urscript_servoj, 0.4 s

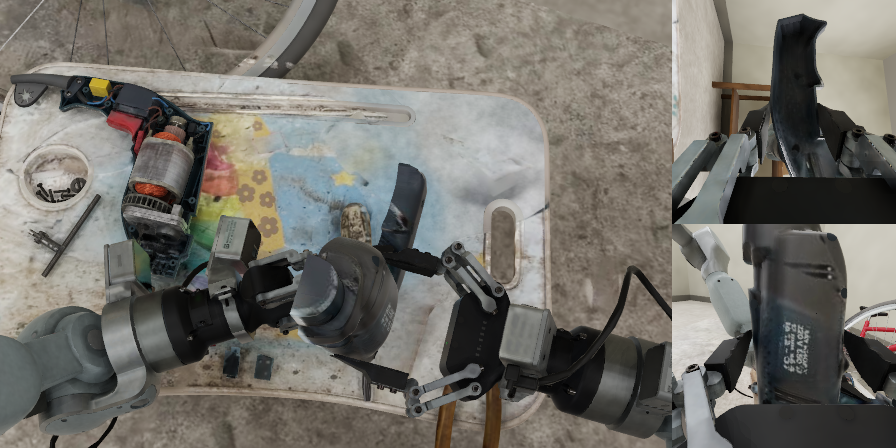R joints 4 34 -86 111 42 45 3, 333 56 248, 25 96 15, 96 -27 10, 80. L joints 6 -36 77 -88 -135 23 58, 393 26 172, 24 -96 17, 5 19 98, 41. Camera 117 71 960, 37 0 -93, -1 -100 0
servoj([0.0668, 0.5903, -1.4947, 1.9397, 0.7291, 0.7822, 0.0530]) # right
rq_move(34) # right
servoj([0.0967, -0.6222, 1.3495, -1.5317, -2.3646, 0.3999, 1.0138]) # left
rq_move(140) # left

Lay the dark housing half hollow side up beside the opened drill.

servoj([0.0654, 0.5939, -1.4944, 1.9346, 0.7258, 0.7917, 0.0519]) # right
rq_move(0) # right
servoj([0.0982, -0.6216, 1.3515, -1.5288, -2.3628, 0.3985, 1.0130]) # left
rq_move(255) # left
